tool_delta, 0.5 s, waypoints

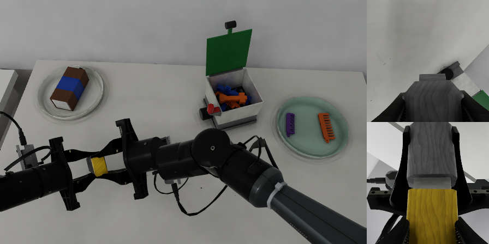R -154 514 207, -90 44 -1, 24 49 -84, 34. L -192 584 238, 61 59 54, -24 -51 83, 39. Camera 688, 0 86 51, 100 0 0

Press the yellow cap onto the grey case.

R512504509501493498466 L496501500500497500461
